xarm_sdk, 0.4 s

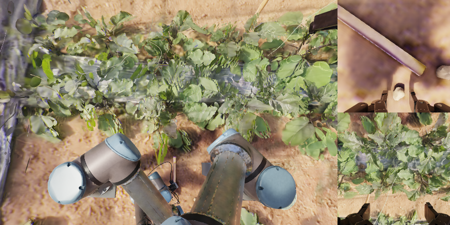R 369 -358 1133, 48 -1 -88, -2 100 -2, 88. L -148 27 26, 1 0 -100, -82 -57 0, 36. Camera 75 3 1470, 25 1 -97, 2 -100 -1
right.set_servo_cartesian([369.0, -357.6, 1132.7, -178.5, 28.6, -178.1])
right.set_gripper_position(850)
left.set_servo_cartesian([-148.2, 26.5, 26.2, -179.8, -0.3, -55.5])
left.set_gripper_position(347)

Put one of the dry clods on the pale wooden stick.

left.set_servo_cartesian([-147.8, 25.9, 15.6, -179.9, -0.3, -55.6])
left.set_gripper_position(314)
